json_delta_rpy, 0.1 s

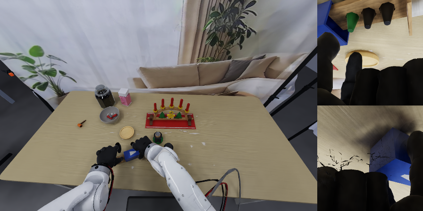R 364 100 19, -17 48 -86, -94 -35 -1, 44, tips 2 -118 208, 14 -167 199, -4 -128 129, 4 -129 100, 23 -132 101. L 329 193 63, 29 -50 -82, 88 48 2, 23, tips -12 145 193, -2 168 185, -21 138 96, -6 135 87, 11 128 81. Camera 90 -17 708, 67 1 -74, 1 -100 -1

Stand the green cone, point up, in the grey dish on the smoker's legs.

{"right": {"grip": 0.29}, "left": {"position": {"x": 0.5, "y": -1.4, "z": -8.3}, "rotation": {"roll": -0.4, "pitch": -0.6, "yaw": -0.5}, "grip": 0.28}}
